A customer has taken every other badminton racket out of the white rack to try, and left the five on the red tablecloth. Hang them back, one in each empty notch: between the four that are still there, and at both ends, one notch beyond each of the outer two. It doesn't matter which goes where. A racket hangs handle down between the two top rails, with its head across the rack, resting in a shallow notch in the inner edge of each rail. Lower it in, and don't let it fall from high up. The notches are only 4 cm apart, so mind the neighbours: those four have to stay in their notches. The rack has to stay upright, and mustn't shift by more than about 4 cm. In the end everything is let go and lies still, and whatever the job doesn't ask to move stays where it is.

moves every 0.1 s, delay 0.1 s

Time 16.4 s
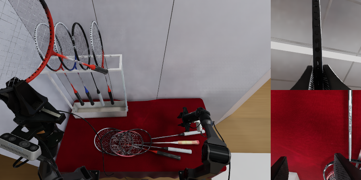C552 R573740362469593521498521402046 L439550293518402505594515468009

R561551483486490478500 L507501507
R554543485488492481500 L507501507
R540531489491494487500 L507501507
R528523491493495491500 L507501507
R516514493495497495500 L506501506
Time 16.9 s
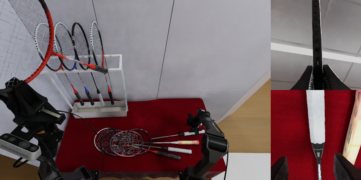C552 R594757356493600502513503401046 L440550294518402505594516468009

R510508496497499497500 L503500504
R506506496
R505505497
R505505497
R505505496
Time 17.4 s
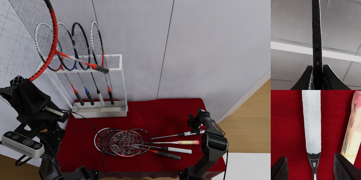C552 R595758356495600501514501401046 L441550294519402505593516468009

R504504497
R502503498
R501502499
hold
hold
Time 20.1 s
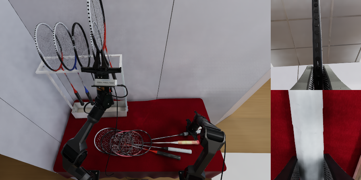C552 R595773355494600498516499401024 L461590372502413550600503501009

R500451504500502511490 L495564533487496497492
R500450505500502514490 L495561527488497497492
R499453505499501516490 L492553522489498496492
R498464504501501513490 L489540516491499496492
R498473503503501509490 L488531512492500496492
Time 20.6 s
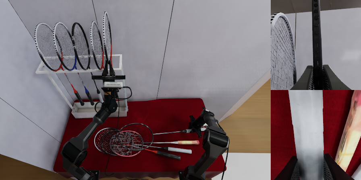C552 R596758355477597496515499401024 L462617387501427568600504503009

R498482503503501504490 L488519505495500497492
R500487505503501502490 L489509499497500497492
R500489505503501501490 L491502496
R500490505 L493501497
R501490505 L494501497
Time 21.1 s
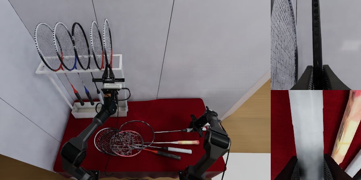C552 R595756355473596497515501401024 L460622389500430571600503502009

R501490505 L494501497
R501492504 L494500497
R500495502 L494500498
R500497501 L495500498
L497500498
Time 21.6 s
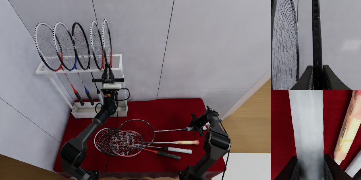C552 R595754356473596499515503401024 L459622389500430572600502502009

L498500499
hold
L500498498
L501498498
L501498498
L500498499
L500498499
L500498499
L500498499
L500498499
L500498499
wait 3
L499499499502499500492
L498500499
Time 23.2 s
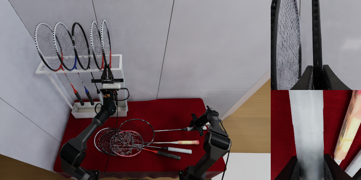C552 R595754356473596499515503401024 L458623389499431572600501503009

L498500499502499499492
L498502500502499498492
L499503502
L501504503
L502505504
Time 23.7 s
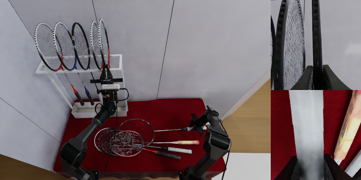C552 R595754356473596499515503401024 L457622387496428570600500505009

L502505503
L501503502
L501502502
L501502501
hold
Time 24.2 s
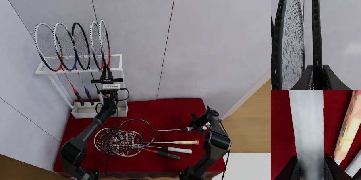C552 R595754356473596499515503401024 L457623388497429570600500505009

hold
hold
L499500500500500500520
L499500500500500500520
L500500500499500500515
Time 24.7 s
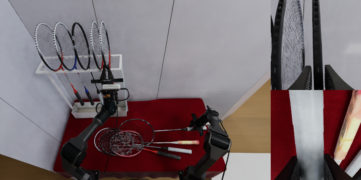C552 R595754356473596499515503401024 L457623388496428569600499505027

hold
L501501501
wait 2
R496496502502501501490 L501502496
R491491504504502502490 L501502491497500500500
R478479510509504504490 L501504477495500500500
R467471514514506507490 L503507465492501500500
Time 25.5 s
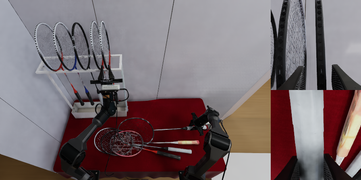C552 R594750357472596504512508401024 L457623385495430571600499506028

R454460518519507510490 L509500453494506499500
R447454521523508512490 L513493447497510498500
R445449522525509513490 L520479450504517497511
R446447522525510513490 L525469456510522496511
R448445522525511514490 L529464460513526495514
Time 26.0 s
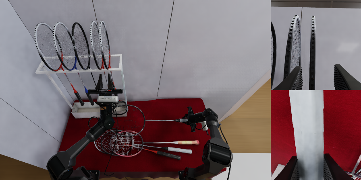C552 R574731365460584537499539408024 L461617365503430571599495491038

R449443522525512515490 L531460458515528495509
R452441520525512516490 L528458455516528494507
R454439519526512516490 L525457454516528494500
R457437518525513517490 L521464458514524495500
R459436517524513518490 L518470463512521497500
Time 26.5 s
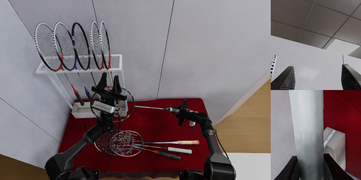C552 R553706373453555569477567430024 L471600349518416551589492455049

R462438520522515519490 L514480474508515498500
R465440523520516519490 L511486482505511499500
R465451529511516522490 L508493490503507500500
R465459536505514525490 L507498496501504501500
R464470531497507528490 L506500498
